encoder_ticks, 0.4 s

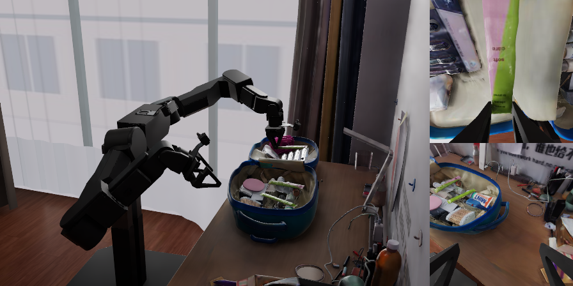R joints -11 69 -25 -122 -88 -1 74, 472 -352 269, 74 40 -54, 48 -88 1, 99. L joints 110 -44 -108 97 109 44 -77, 595 243 166, 9 -1 -100, -11 -99 0, 24. Torso joints 160. Base. Camera 781 -1545 827, -23 91 -34, 97 25 0
1924,2828,1769,655,1042,2041,2884,99,3294,1549,821,3156,3284,2550,1173,24,160,0,0,2048

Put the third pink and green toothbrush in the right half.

1924,2828,1769,655,1042,2041,2884,99,3305,1633,804,3123,3348,2572,1179,18,160,0,0,2048
